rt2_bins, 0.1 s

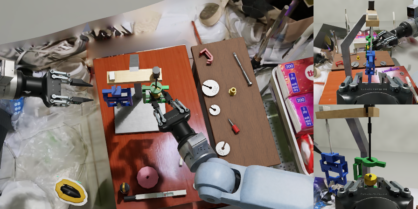R 477 -40 270, 89 36 -27, 37 -93 -2, 27. L 486 134 308, -5 -87 -50, -100 6 0, 38. Camera 108 6 1352, 30 -4 -95, -13 -99 0

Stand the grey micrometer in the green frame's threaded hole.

0 128 127 128 128 128 128 255 128 128 128 128 128 128 162
